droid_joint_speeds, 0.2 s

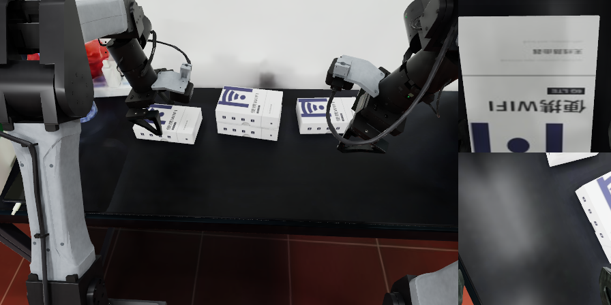R joints -3 86 71 -63 -22 -69, 303 -181 150, 21 37 -90, 92 -39 6, 97. L joints 1 127 104 -68 14 97, 425 192 51, -1 -24 -97, -99 11 -2, 98. Camera -88 -4 548, 63 6 -77, 6 -100 -3

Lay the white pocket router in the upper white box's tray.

[0.00, 0.00, 0.00, 0.00, 0.00, 0.00, 0.00, 0.00, -0.03, 0.03, -0.05, 0.00, 0.00, 0.00]
